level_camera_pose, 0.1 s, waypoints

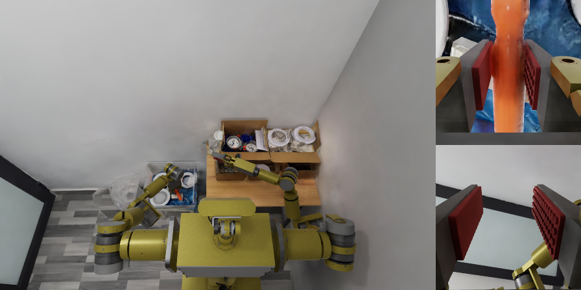R -6 963 596, -89 7 45, 19 96 22, 38. L -284 1577 675, 0 100 -1, 86 0 52, 22. Camera 1258, 0 83 56, 100 0 0
R498741399411507545519596522038 L429894419500600499586500552022

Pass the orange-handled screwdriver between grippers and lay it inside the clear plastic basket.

R498741399411508545519596522039 L429895419501600500586500551011
